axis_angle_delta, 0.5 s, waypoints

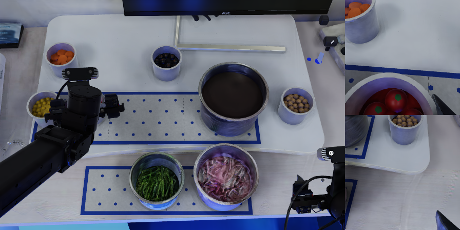R 275 -306 126, 76 4 -65, 7 -100 2, 87. L 502 182 63, 81 9 -58, 11 -99 0, 78. Camera -2 -2 857, 50 -2 -86, -2 -100 1

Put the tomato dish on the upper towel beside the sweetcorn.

right position: -0.1 -1.3 0.4; rotation: 0.97 0.06 0.24 1.1; gripper: 8.7
left position: -0.4 0.1 -1.1; rotation: 0.50 0.83 0.25 0.7; gripper: 5.5
